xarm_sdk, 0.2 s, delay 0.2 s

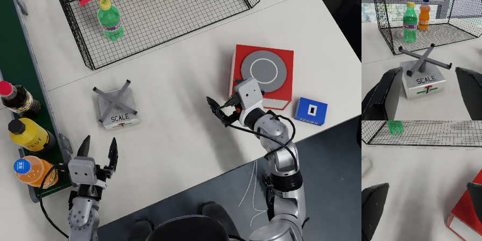R 361 -177 119, 86 35 -38, 34 -94 -9, 82. L 307 129 143, 92 -36 -13, -35 -93 9, 54. Camera 78 4 941, 28 -7 -96, -25 -97 0
right.set_servo_cartesian([361.3, -177.4, 119.0, -166.4, -66.8, 7.3])
right.set_gripper_position(850)
left.set_servo_cartesian([306.9, 129.0, 142.6, 144.7, -81.1, 14.3])
left.set_gripper_position(564)

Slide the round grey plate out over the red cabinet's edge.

right.set_servo_cartesian([384.4, -230.8, 123.6, -170.0, -62.7, -3.9])
left.set_servo_cartesian([314.0, 170.5, 164.2, 172.1, -83.0, 0.6])
left.set_gripper_position(560)
